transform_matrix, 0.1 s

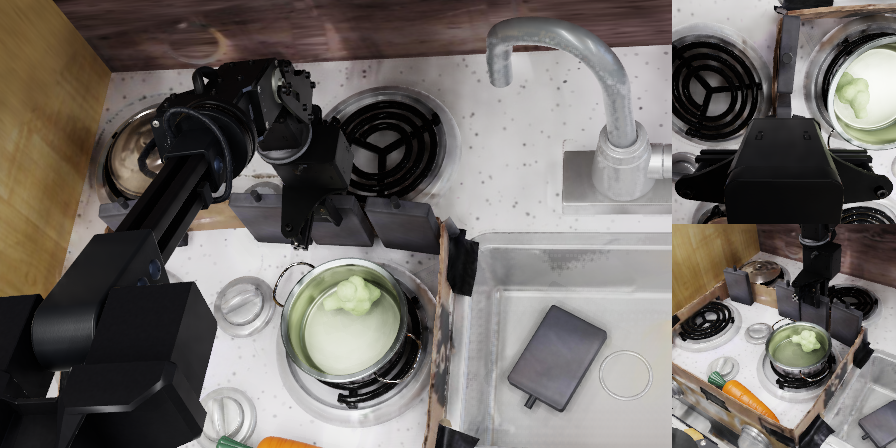R 331 25 71, 1 1 -100, -100 7 -1, 12. Camera 9 -191 705, 41 28 -87, 9 -96 -26
matrix: -0.069 -0.997 0.013 0.331 -0.998 0.070 0.006 0.025 -0.007 -0.013 -1.000 0.071; gripper: 0.012

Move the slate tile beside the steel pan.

matrix: -0.072 -0.997 0.016 0.331 -0.997 0.072 0.006 0.024 -0.007 -0.015 -1.000 0.071; gripper: 0.024
